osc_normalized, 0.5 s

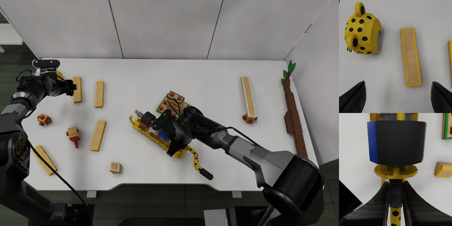R 246 -45 130, 8 5 -100, 82 -57 4, 13. L 446 406 131, 50 16 -85, 12 -99 -11, 70. Camera 4 -2 856, 43 -1 -90, 2 -100 2

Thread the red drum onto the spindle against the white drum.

[-0.001, -0.002, 0.000, 0.000, 0.000, 0.000, 1.00, -0.117, 0.184, -0.109, -0.176, 0.148, 0.415, -0.44]
